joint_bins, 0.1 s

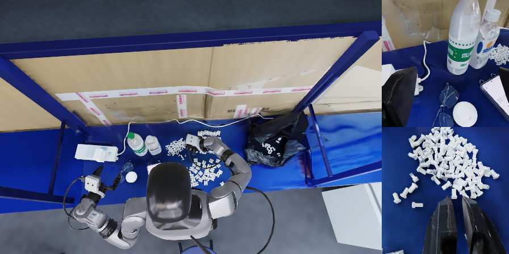R joints -47 -40 52 18 29 15 41, 298 -41 16, 16 71 -69, 97 -24 -2, 10. L joints 17 20 75 -39 -21 46 -80, 163 281 181, 89 -36 -29, -37 -93 4, 80. Camera -34 -40 1026, 40 -2 -91, -7 -100 0

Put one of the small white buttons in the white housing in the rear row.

128 128 128 129 128 127 128 33 128 128 128 128 128 128 128 255
